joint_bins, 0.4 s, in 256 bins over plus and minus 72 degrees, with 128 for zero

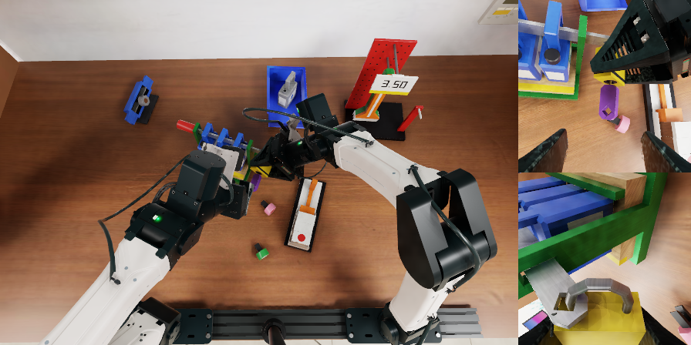R joints 23 113 74 -27 -47 47, 348 36 102, -3 79 -62, -24 -60 -76, 44. L joints -27 66 46 -29 5 -14, 278 84 168, 53 -39 -75, -34 -91 23, 53. Camera 56 36 790, 37 1 -93, -1 -100 -1

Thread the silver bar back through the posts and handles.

125 129 105 178 111 155 84 128 131 131 131 127 129 148
